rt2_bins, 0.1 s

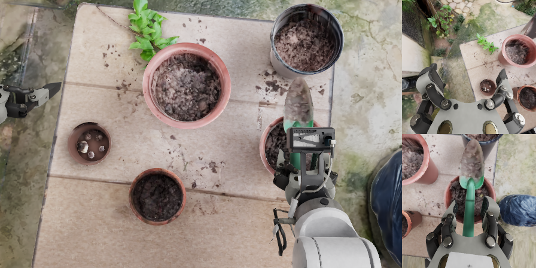R 387 -134 136, 68 10 -73, 15 -99 -1, 55. L 455 345 228, 78 -22 -58, -27 -96 0, 121. Camera 294 41 891, 14 0 -99, 14 -99 1

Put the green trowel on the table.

0 128 128 127 128 128 128 227 128 128 128 128 128 128 0
